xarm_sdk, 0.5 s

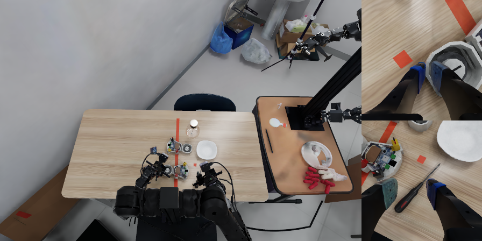R 214 -147 135, 64 29 -71, 42 -91 1, 33. L 269 71 28, 43 -28 -86, -54 -84 0, 7. Camera -127 -34 1291, 49 1 -87, 2 -100 1
right.set_servo_cartesian([214.0, -147.1, 135.3, 179.6, -44.4, 24.9])
right.set_gripper_position(305)
left.set_servo_cartesian([268.6, 71.2, 27.5, 179.8, -30.6, -32.4])
left.set_gripper_position(63)

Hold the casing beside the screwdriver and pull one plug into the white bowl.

right.set_servo_cartesian([210.3, -95.5, 106.0, 179.5, -41.9, 27.1])
right.set_gripper_position(295)
left.set_servo_cartesian([287.3, 70.8, 29.2, 180.1, -32.1, -42.3])
left.set_gripper_position(0)
